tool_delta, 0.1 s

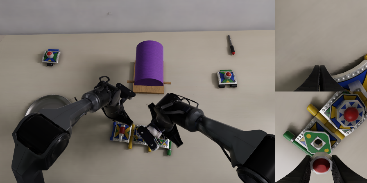R 67 783 217, 0 100 0, -55 0 83, 28. L -105 848 289, 1 100 -1, 79 -1 -62, 0. Camera 872, -2 90 43, 100 3 0

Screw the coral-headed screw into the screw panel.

R503497515501500497472 L499500506501500501500
